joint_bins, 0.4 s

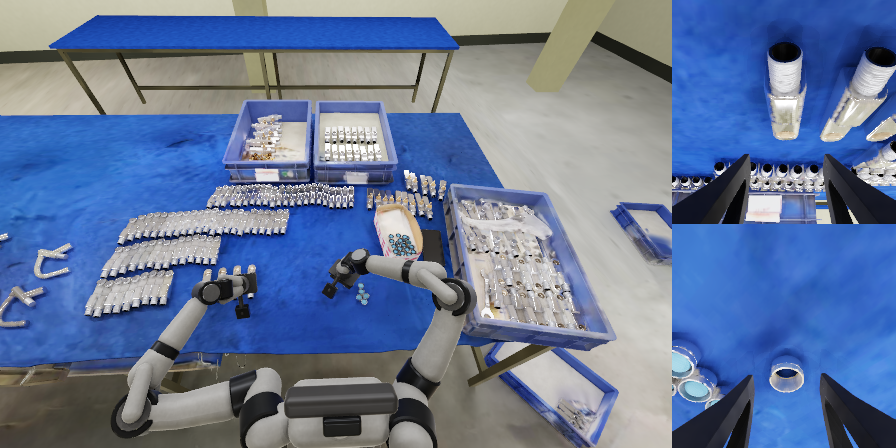R joints 47 164 79 -113 35 5 -64, 443 -50 32, 4 -5 -100, 62 78 -1, 42. L joints 39 96 65 -132 -39 -48 -49, 430 308 79, 54 6 -84, -11 99 -1, 45. Camera -69 18 1013, 63 -3 -77, -4 -100 2

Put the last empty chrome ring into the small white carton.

132 131 126 130 125 128 131 122 128 128 128 128 128 128 128 131
